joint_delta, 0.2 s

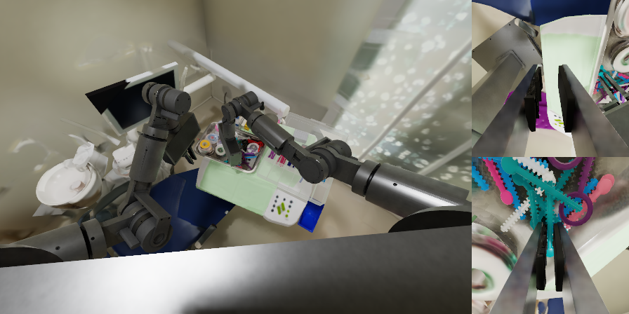R joints 151 -107 -88 -21 -15 87 108, 545 -12 26, -1 2 -100, -97 -25 0, 6. L joints 44 117 -82 -75 11 128 -97, 479 132 159, -9 -15 -98, 86 -50 0, 14. Torso joints 361. Base. Head -5 58. Camera 64 -6 816, 53 -4 -85, -8 -100 -1

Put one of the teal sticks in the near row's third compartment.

R464513514427523517466498 L500500500500500500500499 B500500501 E501499
